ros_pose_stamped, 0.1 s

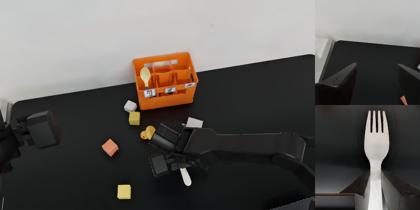R 279 -42 20, 27 1 -96, 7 -100 1, 10. L 351 301 307, 79 0 -61, 1 -100 1, 45. Camera 81 79 740, 48 -13 -87, -26 -97 0
right_pose: {position: {x: 0.2789, y: -0.0419, z: 0.0202}, orientation: {x: -0.990, y: -0.037, z: -0.135, w: 0.002}}
right_gripper: {position: 0.0099}
left_pose: {position: {x: 0.3510, y: 0.3013, z: 0.3070}, orientation: {x: 0.898, y: 0.009, z: 0.440, w: 0.003}}
left_gripper: {position: 0.0446}

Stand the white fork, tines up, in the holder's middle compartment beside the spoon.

right_pose: {position: {x: 0.2767, y: -0.0412, z: 0.0202}, orientation: {x: -0.990, y: -0.033, z: -0.136, w: 0.004}}
right_gripper: {position: 0.0384}
left_pose: {position: {x: 0.3510, y: 0.3013, z: 0.3068}, orientation: {x: 0.898, y: 0.009, z: 0.439, w: 0.003}}
left_gripper: {position: 0.0451}
